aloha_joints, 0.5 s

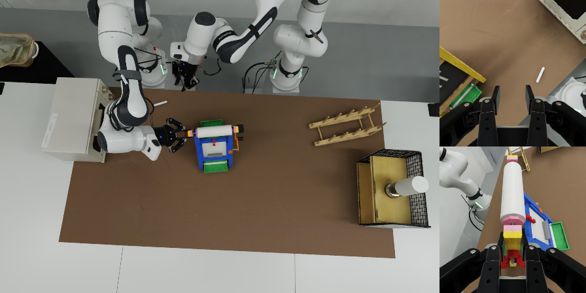R joints 27 9 -22 -99 53 88 -87, 510 -102 322, -31 73 -60, 93 11 -35, 25. L joints -21 -14 -42 -120 -6 135 -16, 290 -150 301, 30 -36 -89, -68 -73 7, 39. Camera 875 42 1449, -27 -1 -96, -4 100 0
[-0.375, -0.251, -0.727, -2.103, -0.106, 2.362, -0.272, 0.45, 0.480, 0.151, -0.384, -1.719, 0.922, 1.533, -1.525, 0.28]

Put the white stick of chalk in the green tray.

[-0.377, -0.106, -0.798, -2.190, -0.008, 2.592, -0.245, 0.44, 0.480, 0.151, -0.384, -1.719, 0.922, 1.533, -1.525, 0.00]
